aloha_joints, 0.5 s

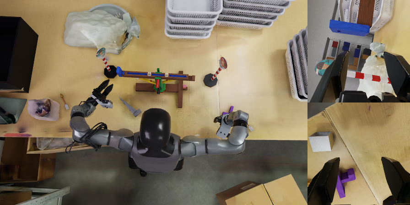R joints -44 -104 59 7 -54 -63 7, 152 -324 77, -3 12 -99, 35 93 10, 56. L joints -51 109 -84 10 8 -54 52, 274 258 208, 83 -56 -2, -14 -17 -97, 46. Camera -48 9 1340, 21 2 -98, 10 -100 0
[-0.885, 1.901, -1.458, 0.180, 0.143, -0.934, 0.914, 0.56, -0.775, -1.817, 1.029, 0.127, -0.945, -1.103, 0.121, 0.68]

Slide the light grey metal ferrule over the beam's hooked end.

[-0.885, 1.901, -1.458, 0.180, 0.143, -0.934, 0.914, 0.57, -0.624, -1.885, 1.155, 0.086, -1.187, -0.813, -0.134, 0.68]
